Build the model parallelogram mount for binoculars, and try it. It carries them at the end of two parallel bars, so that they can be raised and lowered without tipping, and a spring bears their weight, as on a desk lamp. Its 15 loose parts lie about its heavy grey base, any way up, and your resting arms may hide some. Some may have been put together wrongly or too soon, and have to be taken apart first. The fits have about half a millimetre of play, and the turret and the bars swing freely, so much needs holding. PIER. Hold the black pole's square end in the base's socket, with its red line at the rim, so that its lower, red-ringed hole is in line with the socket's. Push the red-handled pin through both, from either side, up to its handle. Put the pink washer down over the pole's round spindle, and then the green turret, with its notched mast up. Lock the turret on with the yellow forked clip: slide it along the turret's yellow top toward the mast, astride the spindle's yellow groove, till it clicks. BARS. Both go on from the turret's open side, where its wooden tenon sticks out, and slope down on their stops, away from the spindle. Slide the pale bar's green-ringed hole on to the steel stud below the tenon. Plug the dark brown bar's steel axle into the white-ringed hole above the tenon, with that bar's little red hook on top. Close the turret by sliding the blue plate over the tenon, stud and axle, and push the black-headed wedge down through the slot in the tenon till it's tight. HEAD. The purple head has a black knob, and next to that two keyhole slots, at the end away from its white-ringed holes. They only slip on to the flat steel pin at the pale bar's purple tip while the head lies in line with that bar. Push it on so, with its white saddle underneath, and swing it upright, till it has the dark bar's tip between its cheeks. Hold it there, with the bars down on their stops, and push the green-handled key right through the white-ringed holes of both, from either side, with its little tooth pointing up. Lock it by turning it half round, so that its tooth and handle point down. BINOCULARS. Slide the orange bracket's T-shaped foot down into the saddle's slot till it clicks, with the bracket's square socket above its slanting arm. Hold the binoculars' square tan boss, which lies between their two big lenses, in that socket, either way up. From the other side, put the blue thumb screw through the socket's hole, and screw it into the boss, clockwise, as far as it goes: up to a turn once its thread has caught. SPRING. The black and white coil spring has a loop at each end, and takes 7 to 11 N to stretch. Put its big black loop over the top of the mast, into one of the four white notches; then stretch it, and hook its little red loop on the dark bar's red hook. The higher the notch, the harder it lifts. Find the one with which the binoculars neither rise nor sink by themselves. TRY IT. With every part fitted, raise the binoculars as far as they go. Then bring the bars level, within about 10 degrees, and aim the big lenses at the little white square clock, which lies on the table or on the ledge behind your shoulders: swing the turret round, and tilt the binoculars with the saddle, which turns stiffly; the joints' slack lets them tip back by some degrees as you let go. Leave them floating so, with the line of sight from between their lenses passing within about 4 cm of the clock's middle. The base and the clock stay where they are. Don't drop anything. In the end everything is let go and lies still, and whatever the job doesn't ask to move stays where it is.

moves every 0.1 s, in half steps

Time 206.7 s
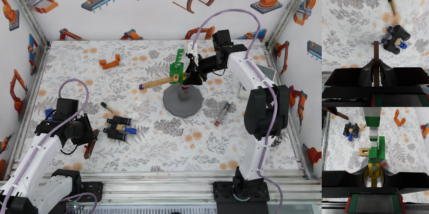C561 R525698394415552508509499600035 L437721340517589542592471526016

L524420556547550482490
L526420557550550484490
L527422556553550483490
L525424554555550485490
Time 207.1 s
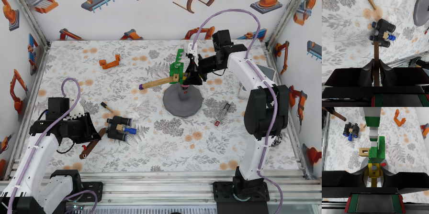C561 R525698394415552508509499600035 L443716340540582542589454504016

L524426556558548487490
L524430556560548488490
L523434558560546488490
L522436559561546489490
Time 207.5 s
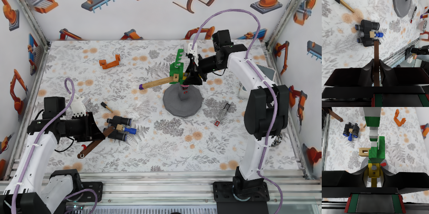C561 R525698394415552508509499600035 L448712339560570538579443480016

L523438562566544490490
L524436563568544489490
L526438567570542490490
L527440570573540490490
